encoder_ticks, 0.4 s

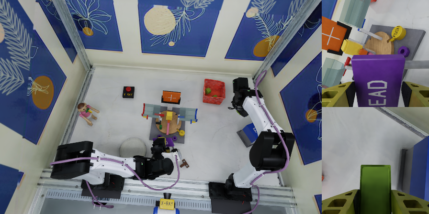R joints 2 98 81 -54 29 52, 387 -379 155, 29 -49 -82, -83 -56 4, 31. L joints -82 80 31 5 -53 21, 179 17 115, 85 -32 -42, -53 -37 -77, 50. Camera -119 40 946, 52 2 -85, 7 -100 2
2072,3168,2972,1437,2384,2642,31,1116,2961,2402,2108,1449,2284,50

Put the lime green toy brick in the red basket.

2098,3223,3033,1529,2296,2494,20,1139,2940,2479,1911,1552,2087,25
